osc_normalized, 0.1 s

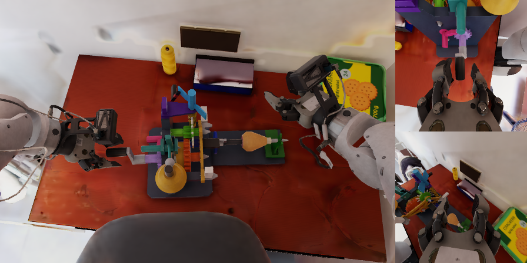R 491 -198 291, 73 58 -36, 62 -78 0, 59. L 376 168 177, 2 -67 -75, -100 -3 0, 41. Camera 167 -24 852, 37 0 -93, 0 -100 0

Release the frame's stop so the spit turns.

[0.000, 0.000, 0.000, 0.000, 0.000, 0.000, 0.03, 0.010, 0.036, 0.052, -0.001, -0.014, -0.016, 0.30]
